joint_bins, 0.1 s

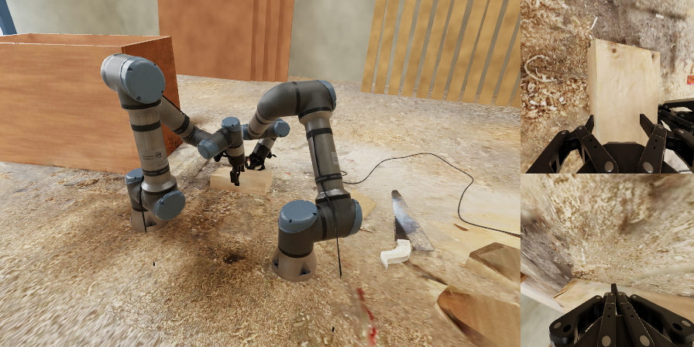R joints -52 -130 -86 -73 125 29, 467 89 24, -57 28 -78, -5 -95 -31, 0. L joints -110 -88 -140 -27 98 -119, 353 75 73, 28 5 -96, 94 15 29, 88. Camera -758 -504 791, 80 34 -48, 39 -92 0

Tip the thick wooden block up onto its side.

127 124 135 119 129 125 0 131 127 134 117 125 130 255
